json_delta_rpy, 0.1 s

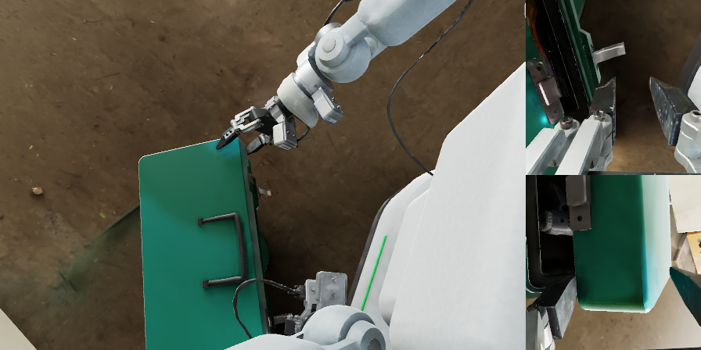R 397 -124 256, 52 65 -56, 52 28 81, 75. L 139 141 232, 10 -2 -100, -95 -29 -8, 27. Camera 218 146 1100, 11 -28 -95, -93 -37 0

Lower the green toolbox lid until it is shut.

{"right": {"position": {"x": -3.4, "y": -1.7, "z": -13.4}, "rotation": {"roll": 0.7, "pitch": -1.1, "yaw": -0.1}, "grip": 0.75}, "left": {"grip": 0.28}}
